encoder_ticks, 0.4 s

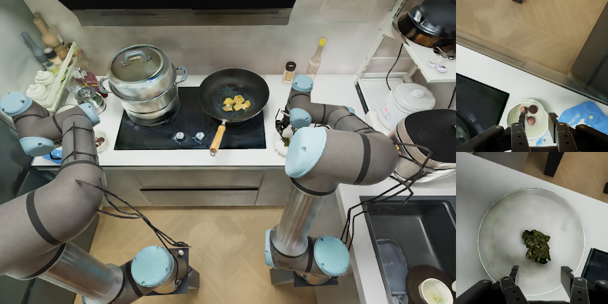R joints 78 -70 107 -127 -90 -28, 573 -263 72, 0 0 -100, -28 96 0, 60. L joints 117 -77 99 -123 -96 7, 491 649 194, 21 0 -98, -33 94 -7, 34. Camera -97 48 1067, 50 -2 -87, -5 -100 0
2938,1250,3264,604,1023,1731,60,3378,1174,3178,647,961,2126,34

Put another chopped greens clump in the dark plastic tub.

2928,1242,3305,558,1030,1678,53,3378,1174,3178,647,961,2126,34
